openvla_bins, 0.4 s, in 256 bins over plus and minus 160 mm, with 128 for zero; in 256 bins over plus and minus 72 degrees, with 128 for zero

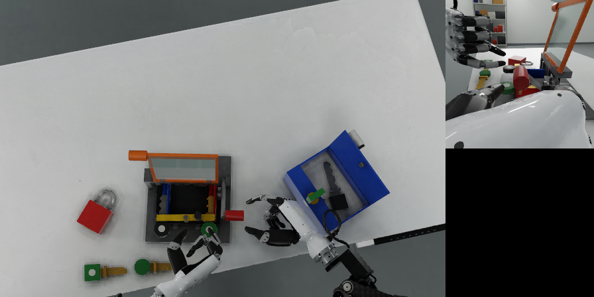R 55 146 1185, -99 -3 10, 5 -97 22, 47, tips -18 111 203, -18 180 219, -32 110 174, -53 115 167, -72 125 156. L -55 175 1168, -7 -72 69, 100 -1 9, 41, tips 30 109 190, 32 185 200, 39 126 148, 60 131 142, 81 134 135. Camera 1276, 0 -25 -97

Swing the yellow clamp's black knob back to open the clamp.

128 128 128 128 128 128 152 128 128 128 128 128 128 128 128 128 128 128 128 128 128 128 127 119 139 128 128 128 143 128 128 128 128 128 128 128 128 128 128 128 128 128 128 128
